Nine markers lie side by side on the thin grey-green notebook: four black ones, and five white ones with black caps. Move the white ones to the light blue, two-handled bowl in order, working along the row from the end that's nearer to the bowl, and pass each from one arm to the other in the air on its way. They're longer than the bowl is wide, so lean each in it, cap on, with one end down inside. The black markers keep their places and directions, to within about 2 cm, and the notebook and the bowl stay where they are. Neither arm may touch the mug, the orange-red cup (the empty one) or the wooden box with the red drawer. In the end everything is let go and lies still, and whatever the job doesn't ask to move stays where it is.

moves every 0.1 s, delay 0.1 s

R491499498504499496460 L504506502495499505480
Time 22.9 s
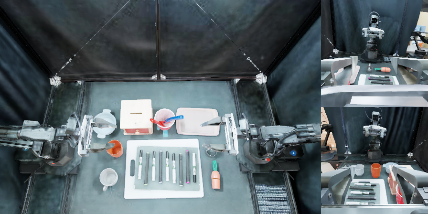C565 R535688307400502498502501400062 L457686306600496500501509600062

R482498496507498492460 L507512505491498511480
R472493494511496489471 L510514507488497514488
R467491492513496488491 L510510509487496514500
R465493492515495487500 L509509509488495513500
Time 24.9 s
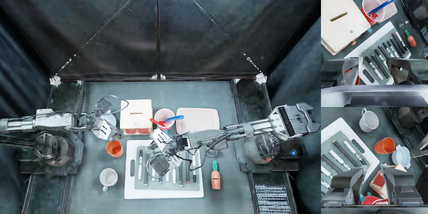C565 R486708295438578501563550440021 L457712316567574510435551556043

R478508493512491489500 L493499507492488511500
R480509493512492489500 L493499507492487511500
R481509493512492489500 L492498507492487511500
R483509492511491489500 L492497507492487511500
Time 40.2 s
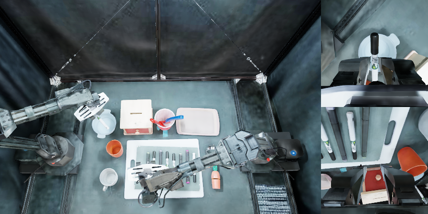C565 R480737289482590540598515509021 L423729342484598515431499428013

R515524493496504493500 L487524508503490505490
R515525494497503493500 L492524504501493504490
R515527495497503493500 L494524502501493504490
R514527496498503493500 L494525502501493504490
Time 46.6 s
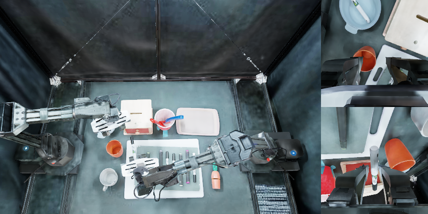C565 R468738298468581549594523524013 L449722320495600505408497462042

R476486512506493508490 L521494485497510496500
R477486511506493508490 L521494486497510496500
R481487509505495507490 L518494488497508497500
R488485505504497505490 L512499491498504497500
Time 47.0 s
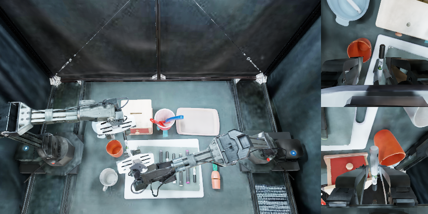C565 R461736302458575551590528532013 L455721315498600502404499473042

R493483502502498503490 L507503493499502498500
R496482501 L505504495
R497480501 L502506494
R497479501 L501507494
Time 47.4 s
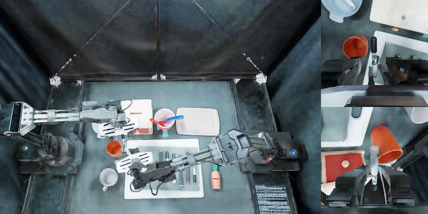C565 R460735303457574552589529534013 L457722314500600501403500475042

R497476501501499503490 L501508495
R497474501500499504490 L500507496
R497475500500499504490 L500505497
R496476501500500504490 L500502497
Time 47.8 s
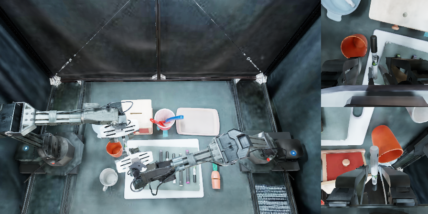C565 R460734303457574552590527535013 L458724313500600501403500475042

R496479501500500504490 L499501498
R496480501500500504490 L499501498
R497482501500499503490 L499501498
R496482500500499504490 L499501498
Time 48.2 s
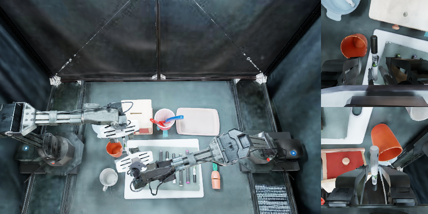C565 R460732303457574552590528535013 L458724312500600501403500475042

R497484500500499503490
R498489500
R499494500
R499497500
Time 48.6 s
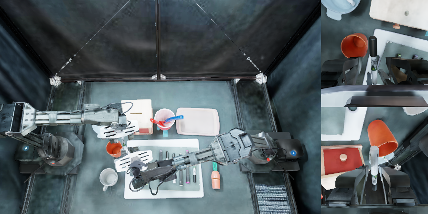C565 R459729303455573552589530535013 L458725312500600501403500476042

hold
hold
hold
hold
L501499500500500500460
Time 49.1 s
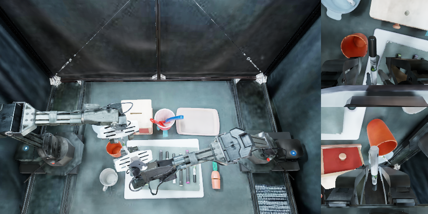C565 R459728303455573552589530535013 L458725312500600501403500475042

L500499501500500500460
L500499500500500500472
L502499501500500499488
L502499500500501499488
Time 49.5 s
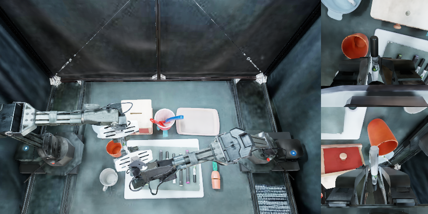C565 R459728303455573552589530535013 L457725312499600501403499475012

L502499500500500499488
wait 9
R500499500500500501518
R500500500500500501518
R501499498500500500515 L501499500
R505499498 L498499501
R509493493 L497497506
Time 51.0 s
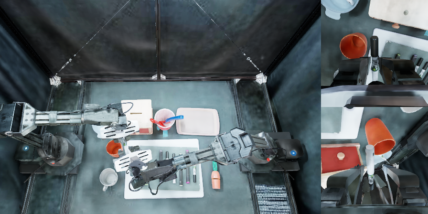C565 R459727303453572551588531536030 L458725312501600501403501475012

R512487487 L496496511
R520493481498502498500 L489495522502497501490
R526503474497503495500 L481495531503493502490
R531513474495505493490 L473496533505489504490
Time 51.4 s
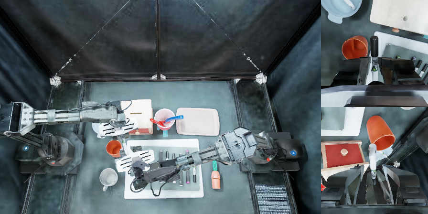C565 R462723301455573552589531534030 L456723316501600502404501474012

R534518477494505493490 L465501531505487506490
R535521482493506492494 L461503527506486507490
R535521485493506492500 L460504526506485507490
R535522485493507491500 L459505524507484507490
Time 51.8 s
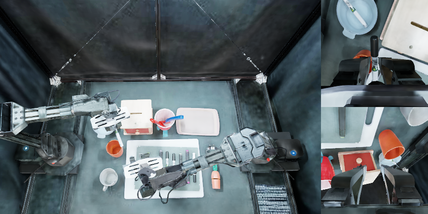C565 R471726295462578549592528528021 L448722325497600507408500462012

R536523485493507491500 L459505524507484507490
R537524485493507491500 L458507523507483508490
R536524485493506491500 L457508522507483508490
R536525486493506491500 L458514521507482509490
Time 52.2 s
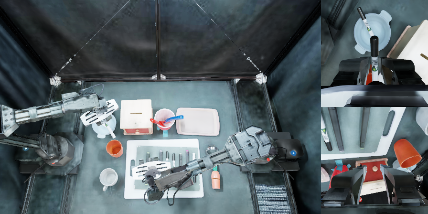C565 R483732292473585545596521517021 L434722333488598515418499442012

R536525487493507491500 L459518520507481509490
R536527487494507491500 L464527517507481509490
R534527487494506491500 L469531514507482508490
R526521489496504493500 L479524508505489507490
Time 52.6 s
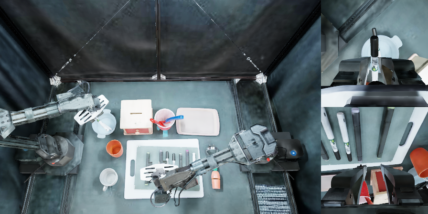C565 R493738289483590539599515508021 L422728340478596519434500425012

R522520491496503493500 L485526505503492507490
R521521492497503494500 L488527502502493507490
R520521492497503494500 L489529501502493506490
R518518493497503495500 L490524501501495506490
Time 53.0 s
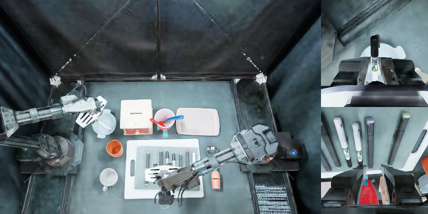C565 R499743287489593536599510503021 L419735342473594521443502418012

R515517493498502495500 L492520500501496505490
R513517494499502496500 L492518499500497505490
R512518496499502496500 L493516498500498505490
R512519495499501496500 L493515497500498505490
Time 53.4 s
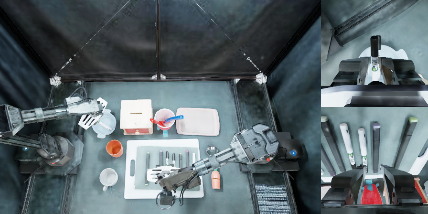C565 R501746286492594534600509501021 L418740342471593522447503415012

R512518495499501495500 L494515497499499505490
R512518496499502495500 L493515497499499505490
R512519497500502495500 L493514497500499505490
R511518498500501495500 L493511497500499504490
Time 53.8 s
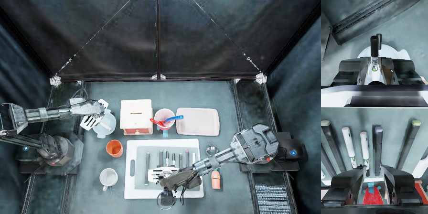C565 R502748285492595532600508500021 L419743342469593522450503414012

R511517498501501495500 L493508497499500504490
R510515498501501495500 L492506497499500504490
R510515499501501495500 L491506497498500505490
R510515498501501495500 L491506497498500505490
R510514498501501495500 L492506498499500504490
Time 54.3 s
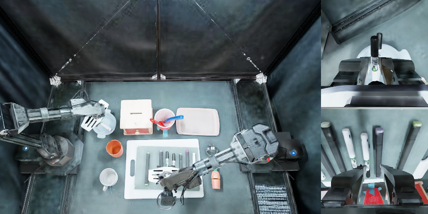C565 R502748285492595531600508500021 L419744342469592522450504413012

R508511498501500496500 L494504498499500503490
R505507498 L496502499
R503504499 L498501500
R501502500
